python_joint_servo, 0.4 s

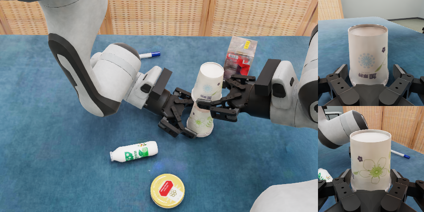R joints -11 1 -4 -162 100 114 153, 400 -158 142, 49 80 -34, 85 -52 -1, 72. L joints -15 44 -9 -117 -81 114 113, 405 -150 18, -33 -88 -34, -94 35 0, 85. Camera -67 -28 629, 66 -2 -76, 0 -100 2
right.servo_j([-0.191, 0.022, -0.075, -2.829, 1.738, 1.984, 2.667])
right.gripper.move(0.072)
left.servo_j([-0.261, 0.760, -0.149, -2.035, -1.417, 1.993, 1.973])
left.gripper.move(0.085)

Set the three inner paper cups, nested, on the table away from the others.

right.servo_j([-0.191, 0.022, -0.076, -2.829, 1.738, 1.984, 2.662])
left.servo_j([-0.268, 0.767, -0.148, -2.026, -1.419, 1.999, 1.967])
